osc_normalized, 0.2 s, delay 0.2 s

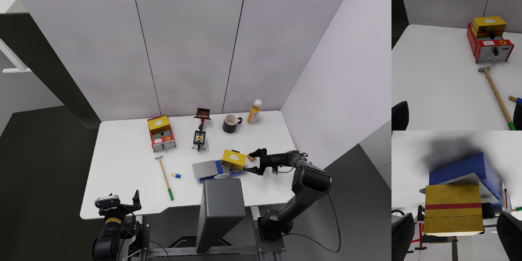R 298 -268 102, 25 69 -68, -93 37 3, 82. L 114 310 254, 86 3 -51, 8 -100 6, 99. Camera -127 34 1072, 55 -3 -84, -5 -100 0

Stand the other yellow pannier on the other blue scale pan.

[0.005, -0.001, 0.003, 0.000, 0.000, 0.000, -0.65, 0.000, 0.000, 0.000, 0.000, 0.000, 0.000, -1.00]
